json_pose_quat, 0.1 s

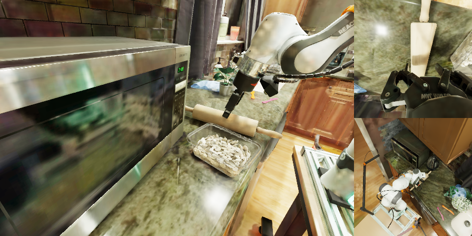R 445 5 287, 24 -3 -97, 8 100 -1, 88. Camera 386 642 567, 35 -81 -46, -90 -43 7
{"arm": {"position": [0.445, 0.005, 0.287], "rotation": [0.123, 0.038, 0.992, -0.009], "gripper": 0.088}}

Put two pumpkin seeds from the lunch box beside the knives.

{"arm": {"position": [0.431, 0.059, 0.331], "rotation": [0.078, 0.013, 0.997, -0.005], "gripper": 0.067}}
